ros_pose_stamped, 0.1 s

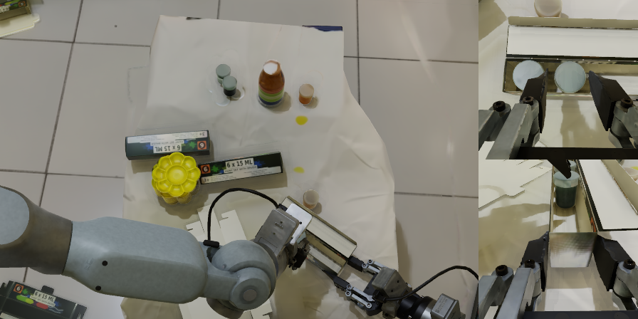R 433 -180 -26, 52 79 -33, 83 -55 -1, 36. L 478 -106 8, 48 -31 -82, -54 -84 0, 36. Camera 125 -22 1113, 41 3 -91, 7 -100 0
right_pose: {position: {x: 0.4332, y: -0.1798, z: -0.0259}, orientation: {x: -0.719, y: -0.383, z: -0.509, w: 0.279}}
right_gripper: {position: 0.0363}
left_pose: {position: {x: 0.4779, y: -0.1061, z: 0.0081}, orientation: {x: 0.915, y: -0.271, z: 0.287, w: 0.084}}
left_gripper: {position: 0.0359}

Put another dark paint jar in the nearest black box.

right_pose: {position: {x: 0.4331, y: -0.1799, z: -0.0257}, orientation: {x: -0.718, y: -0.383, z: -0.510, w: 0.280}}
right_gripper: {position: 0.0326}
left_pose: {position: {x: 0.5036, y: -0.0972, z: 0.0461}, orientation: {x: 0.917, y: -0.250, z: 0.299, w: 0.081}}
left_gripper: {position: 0.0346}
